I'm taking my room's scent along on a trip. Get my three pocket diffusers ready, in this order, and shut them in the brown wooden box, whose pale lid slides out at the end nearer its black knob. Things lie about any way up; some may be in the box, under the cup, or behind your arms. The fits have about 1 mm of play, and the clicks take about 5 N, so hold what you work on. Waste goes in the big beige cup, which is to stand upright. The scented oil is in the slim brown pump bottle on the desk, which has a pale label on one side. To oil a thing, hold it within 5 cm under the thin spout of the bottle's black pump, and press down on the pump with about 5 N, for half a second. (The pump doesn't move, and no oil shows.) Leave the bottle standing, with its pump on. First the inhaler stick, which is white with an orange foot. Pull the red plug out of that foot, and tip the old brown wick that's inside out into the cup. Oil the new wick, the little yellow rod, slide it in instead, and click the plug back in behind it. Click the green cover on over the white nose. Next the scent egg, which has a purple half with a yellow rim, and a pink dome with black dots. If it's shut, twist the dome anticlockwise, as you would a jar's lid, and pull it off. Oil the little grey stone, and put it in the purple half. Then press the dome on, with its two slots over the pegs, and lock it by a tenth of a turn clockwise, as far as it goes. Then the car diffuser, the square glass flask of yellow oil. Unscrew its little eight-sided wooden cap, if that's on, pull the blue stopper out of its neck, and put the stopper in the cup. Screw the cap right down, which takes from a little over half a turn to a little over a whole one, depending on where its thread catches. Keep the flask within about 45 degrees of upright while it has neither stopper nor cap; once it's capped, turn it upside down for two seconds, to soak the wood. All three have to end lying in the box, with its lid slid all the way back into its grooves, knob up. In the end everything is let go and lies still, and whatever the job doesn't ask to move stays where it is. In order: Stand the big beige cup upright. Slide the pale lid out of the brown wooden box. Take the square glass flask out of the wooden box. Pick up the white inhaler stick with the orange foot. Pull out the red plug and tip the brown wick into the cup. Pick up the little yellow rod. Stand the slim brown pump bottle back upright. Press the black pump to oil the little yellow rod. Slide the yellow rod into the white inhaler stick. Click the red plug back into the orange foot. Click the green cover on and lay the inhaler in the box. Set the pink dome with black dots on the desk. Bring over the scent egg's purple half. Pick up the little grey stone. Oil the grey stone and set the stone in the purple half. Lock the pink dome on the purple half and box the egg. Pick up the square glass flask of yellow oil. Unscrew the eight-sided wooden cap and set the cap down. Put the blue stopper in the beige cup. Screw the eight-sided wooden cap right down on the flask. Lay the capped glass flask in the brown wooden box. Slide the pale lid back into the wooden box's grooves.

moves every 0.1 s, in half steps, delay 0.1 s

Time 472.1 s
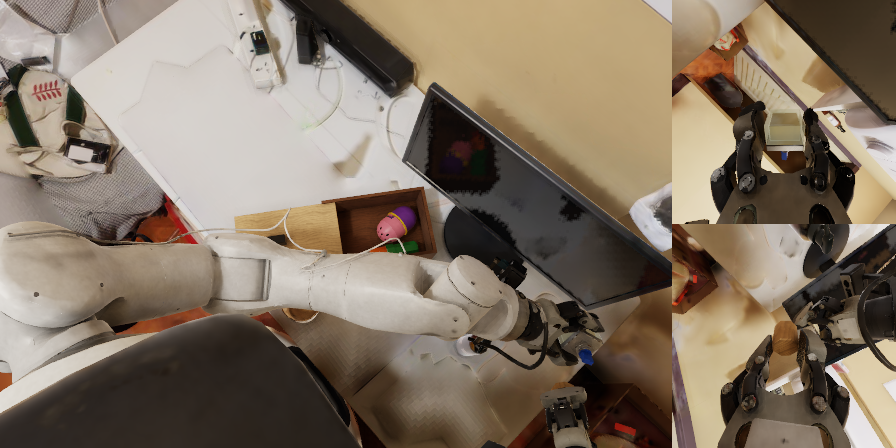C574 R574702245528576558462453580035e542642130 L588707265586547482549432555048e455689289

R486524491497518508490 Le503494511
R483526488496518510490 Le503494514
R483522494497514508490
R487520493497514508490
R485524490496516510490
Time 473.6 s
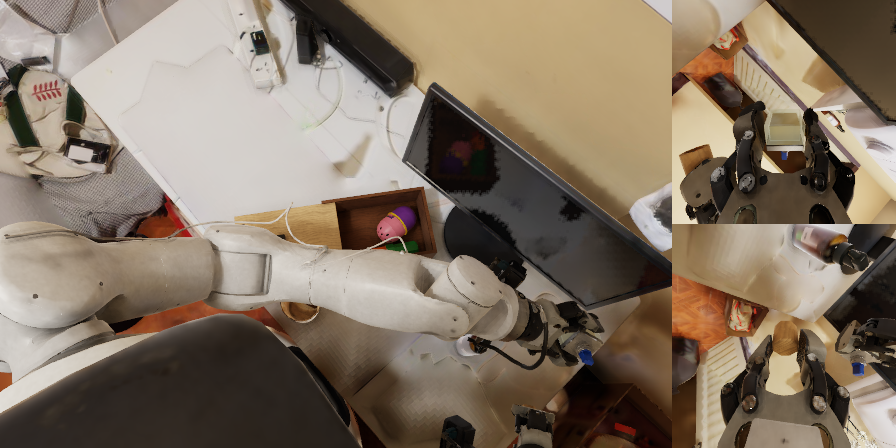C574 R565718236530588536515458589035e546646135 L588707265586547482549432555048e456688292

R486524491497516508490
R487526490496520510490
R486528486494520511490
R489522491497514508490
R490524490497516508490
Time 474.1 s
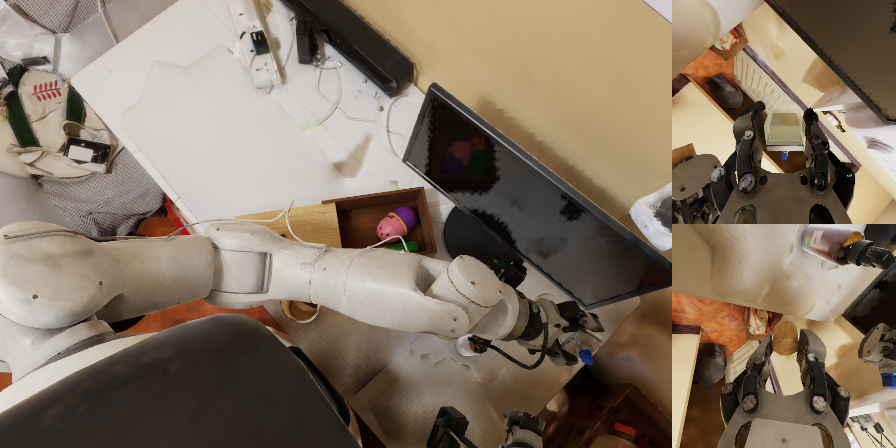C574 R562723234528591529533463587035e547647138 L588707265586547482549432555048e456688292

R489526488496520510490e510494516
R488528487496520510490e510494516
R493520490497514506490
R492520489496516507490
R489524488496518510490
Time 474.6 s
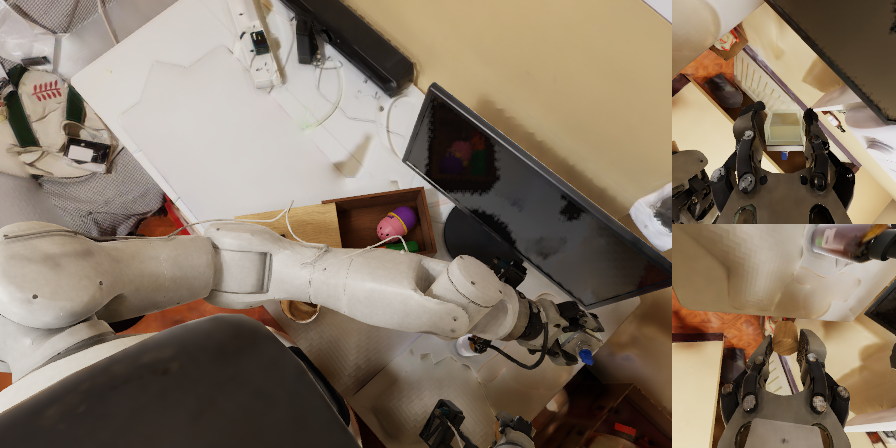C574 R559729231525594522548468581035e549647141 L588707265586547482549432555048e456688292

R488528487496520510490
R490524487496516507490
R489524488496516510490 Le501494510
R488526487496518510490 Le503494511
R488526487496520510490
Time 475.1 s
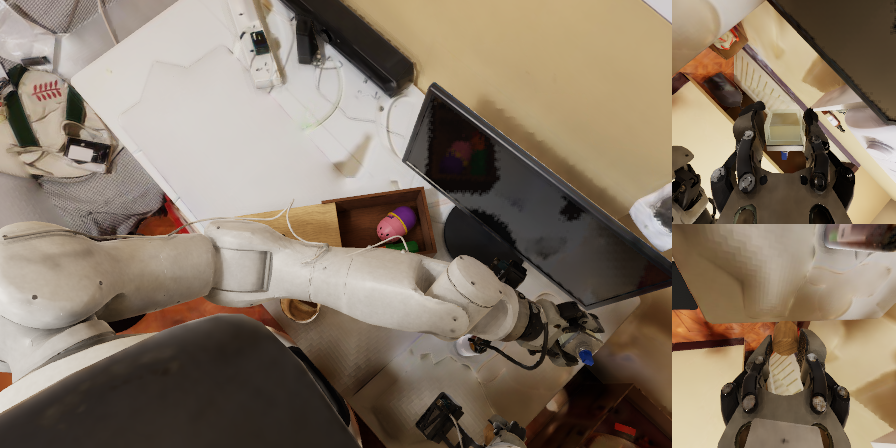C574 R556734228520597516563475573035e550649143 L588707265586547482549433556048e456687293

R489522488494516508490
R490522487494516508490
R488526487496520510490
R486528486496520510490
R489524488497516508490
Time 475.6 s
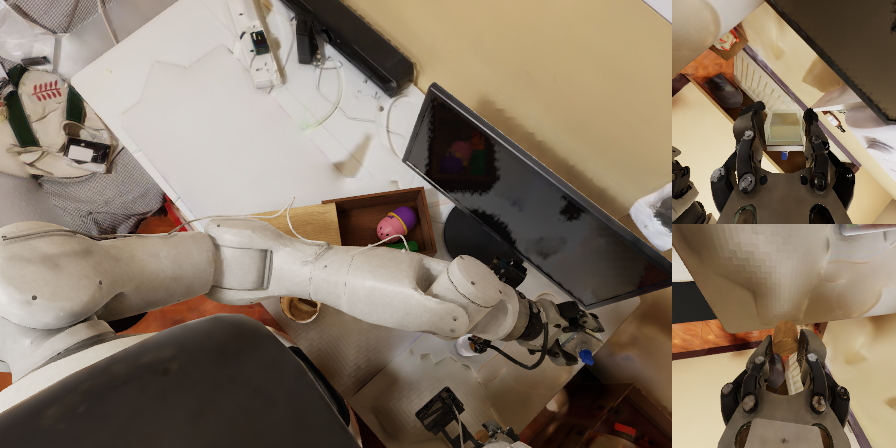C574 R553739225514598510575482563035e550650145 L588707265586547482549432555048e456687294

R490524487497516508490
R488526487496518510490
R486528486494520511490
R489522488494516508490
R492522489496514507490
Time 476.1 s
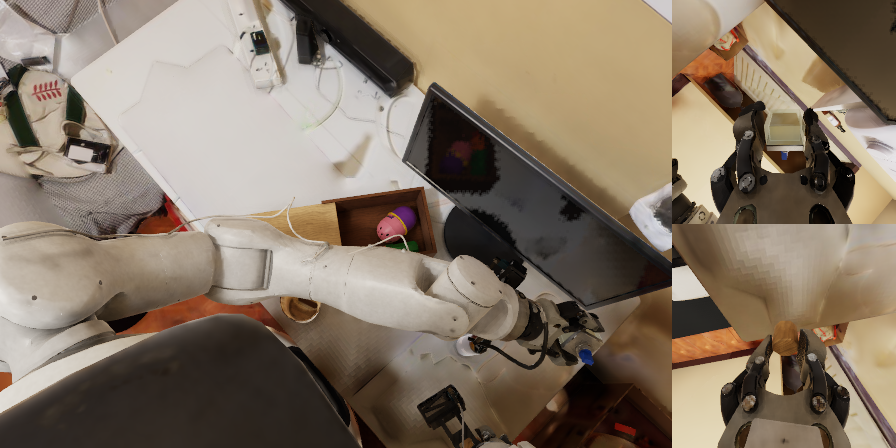C574 R550745222506600505586492550035e551652146 L588707265586547482549432555048e456687294

R492524491497514506490
R492524491497512506490
R492522491497510506490
R492520491497510506490
R494518494497506503490
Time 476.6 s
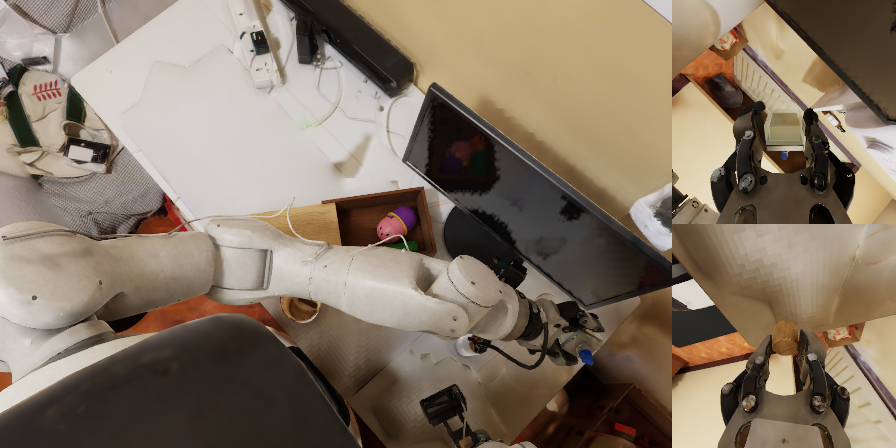C574 R548750221502600503591497540035e551654147 L588707265586547482549432555048e456687294

R497518497
R500518497
R500516497
R500514497
R500514497499502501490
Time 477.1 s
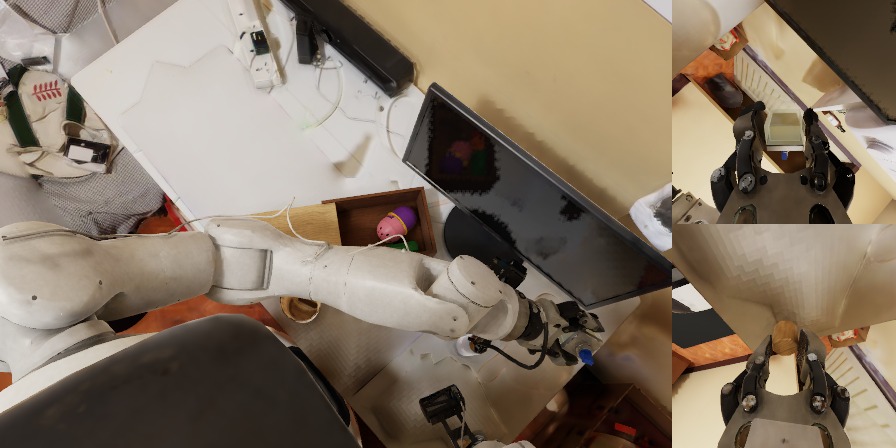C574 R547753220501600502592498539035e551655148 L588707265586547482549432555048e456687294

R499514496
R497514497
R497514497
R500510497
R500510497
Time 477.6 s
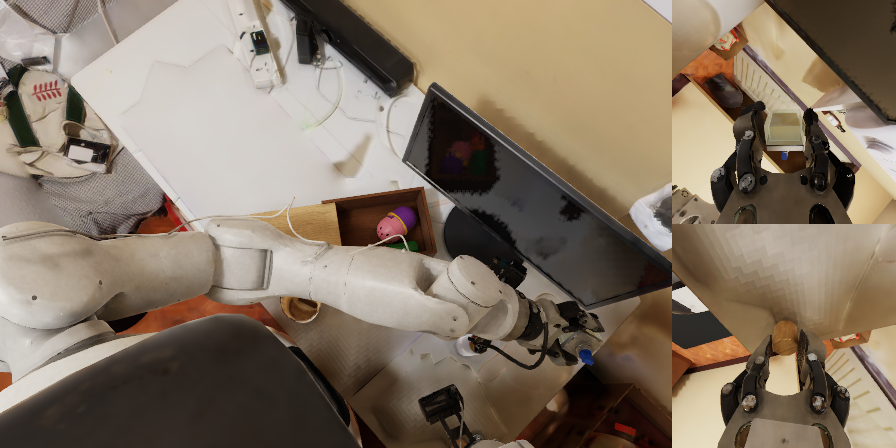C574 R547755220500600502592499538035e551656149 L588707265586547482549432555048e456687294

R501512499
R500514497
R500514497
R499514499 Le503494509
R499510499 Le503494509
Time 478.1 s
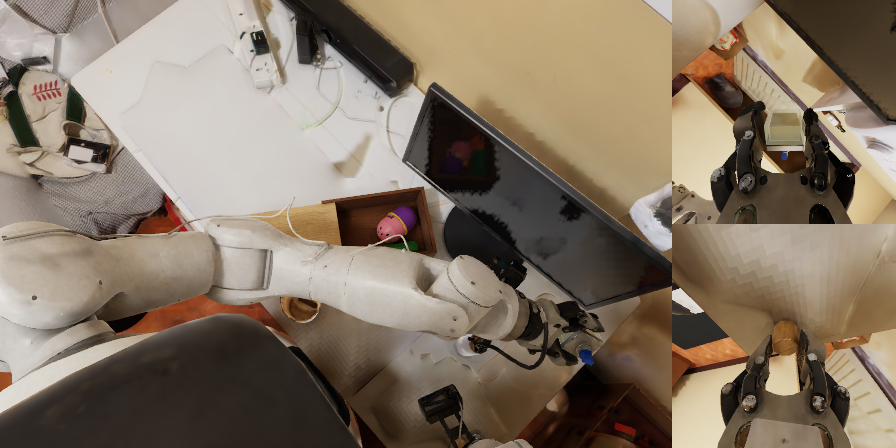C574 R547757220500600502592499538035e551657149 L588707265586547482549432555048e456687294

R500506497
R500504497
R500504497
R500504497
R500504497
R500504497
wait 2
R501502499500500500520 L489500505
R501502499500500500520 L479500509496502501490
R500502497500500500517 L470502509493502501490
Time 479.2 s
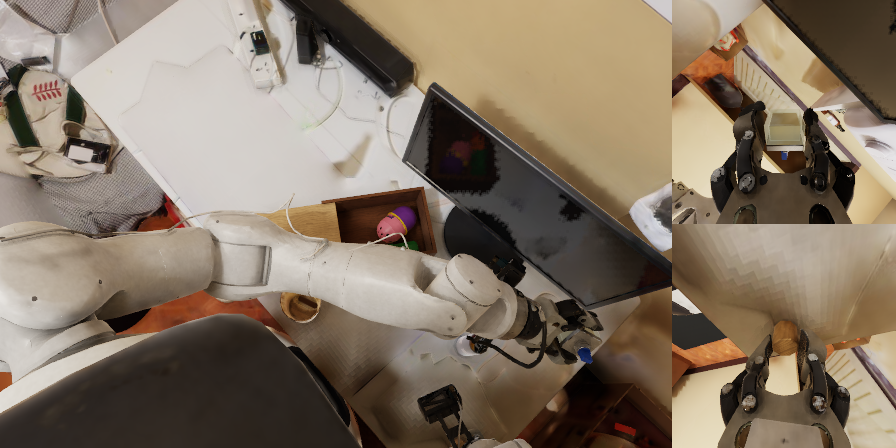C574 R547758220500600502592499538043e551657150 L587707266586547482549432555048e455687296

L476502509494502500490
L474502508494502500490
L473500509493502498490
L471500511493502498490
L470502509493504498490
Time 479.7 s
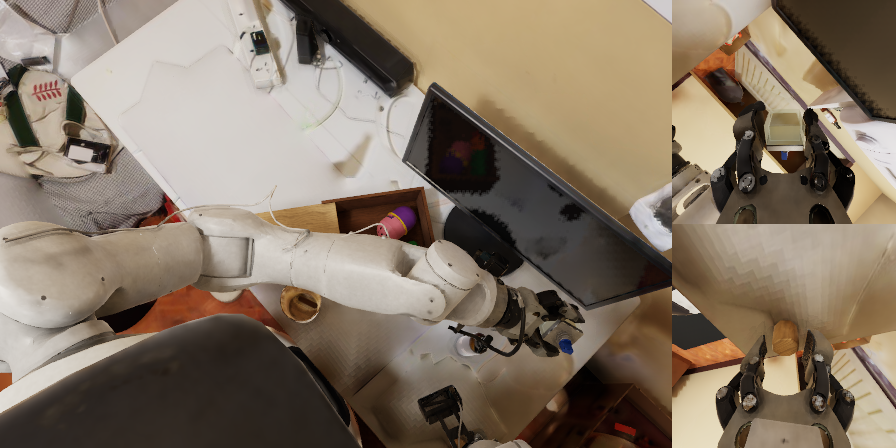C574 R547759220501600502592499538053e551657150 L581707269586546478550435558048e449690299

L470500509493504498490
L471502511494502500490
L471500511494502500490
L480500505
L479500507494502500490
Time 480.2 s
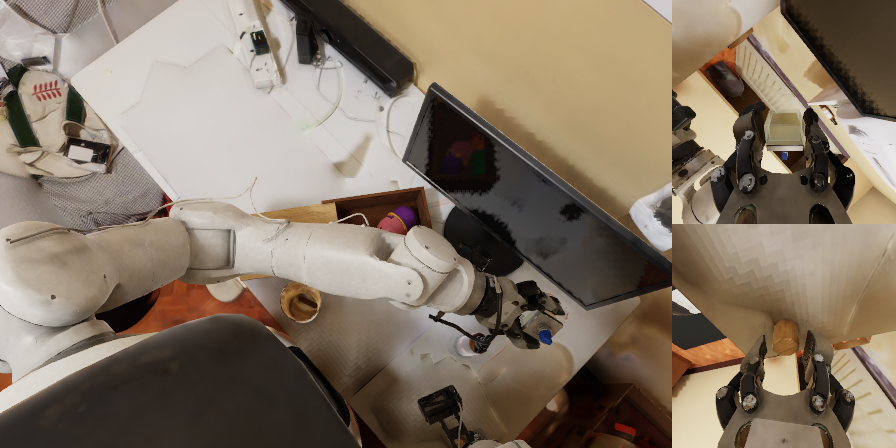C574 R547759220501600502592499538053e551657150 L574708271586545474551438559048e442692302

L476500507493504498490
L471502514494504500490
L470502512494502500490e469512499
L470498509493502498490e469512496
L470500509492502500490
